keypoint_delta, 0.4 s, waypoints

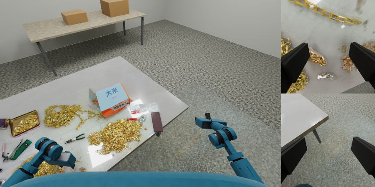R 424 769 521, 2 68 73, 100 3 -5, 72. L -435 880 263, 0 100 0, 100 0 -8, 62. Base. Camera 914, 0 71 71, 100 -1 0

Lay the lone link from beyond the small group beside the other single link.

R500501500500499500500499500 L503499499486500501515501499 B500500500
